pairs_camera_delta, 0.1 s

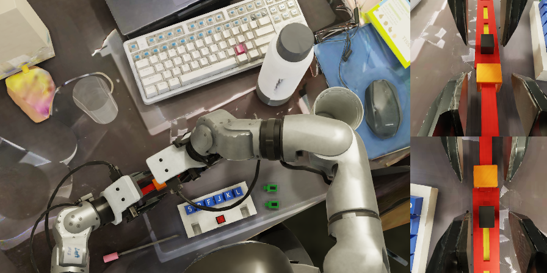R -53 63 954, -41 41 82, -50 -85 18, 33. L -92 91 962, 78 -36 51, 51 84 -18, 40. Camera 984, 0 -20 -98

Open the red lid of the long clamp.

R: position x=+2 y=+2 z=+3 rotation rx=-0.2 ry=+0.5 rz=-0.1 grip=-30 | L: position x=+1 y=-1 z=+2 rotation rx=-0.4 ry=+0.0 rz=-0.3 grip=-1
